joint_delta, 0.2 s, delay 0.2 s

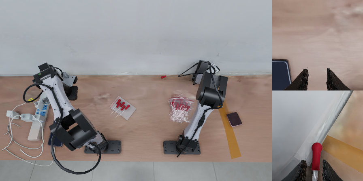R joints -18 125 72 13 29 34, 483 -466 32, 48 -67 -56, -86 -48 -17, 22. L joints 37 84 79 -78 6 36, 227 370 177, 16 -1 -99, 0 -100 1, 25. Camera -105 28 859, 48 1 -88, 1 -100 -1

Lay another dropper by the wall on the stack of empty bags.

R502506508494503506499 L500496499501500500499
